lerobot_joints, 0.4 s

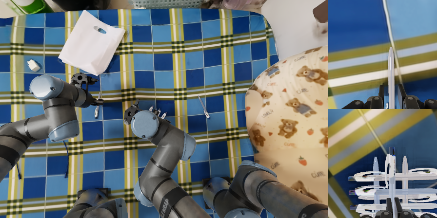R joints -34 -103 -125 -43 90 -3, 369 0 47, 0 0 -100, 85 -52 0, 7. L joints -78 -107 -123 -41 90 22, 490 273 27, -1 0 -100, -17 -99 1, 23. Camera 370 -43 718, 10 -4 -99, -7 -100 3
{"right_j1.pos": -34.3, "right_j2.pos": -102.5, "right_j3.pos": -124.5, "right_j4.pos": -42.9, "right_j5.pos": 89.9, "right_j6.pos": -3.0, "right_grip.pos": 8, "left_j1.pos": -77.9, "left_j2.pos": -106.7, "left_j3.pos": -123.0, "left_j4.pos": -41.3, "left_j5.pos": 89.9, "left_j6.pos": 21.6, "left_grip.pos": 26}

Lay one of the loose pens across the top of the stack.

{"right_j1.pos": -34.3, "right_j2.pos": -102.0, "right_j3.pos": -124.6, "right_j4.pos": -43.3, "right_j5.pos": 89.9, "right_j6.pos": -3.0, "right_grip.pos": 25, "left_j1.pos": -78.1, "left_j2.pos": -106.1, "left_j3.pos": -122.6, "left_j4.pos": -42.3, "left_j5.pos": 89.9, "left_j6.pos": 21.4, "left_grip.pos": 0}
